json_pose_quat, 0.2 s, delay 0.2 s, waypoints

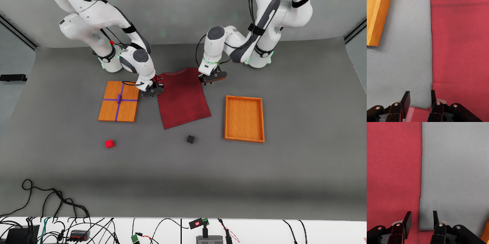R 273 -191 37, 0 -2 -100, 26 -97 2, 36. L 237 153 103, 2 1 -100, 23 -97 0, 36. Camera 800 30 941, -34 -4 -94, 0 100 -4
{"right": {"position": [0.273, -0.191, 0.037], "rotation": [0.008, 0.992, 0.129, -0.003], "gripper": 0.036}, "left": {"position": [0.237, 0.153, 0.103], "rotation": [0.003, -0.993, -0.118, -0.009], "gripper": 0.036}}

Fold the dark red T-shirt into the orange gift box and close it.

{"right": {"position": [0.277, -0.179, 0.017], "rotation": [0.000, 0.992, 0.130, -0.003]}, "left": {"position": [0.207, 0.118, 0.033], "rotation": [0.003, -0.995, -0.104, 0.006]}}
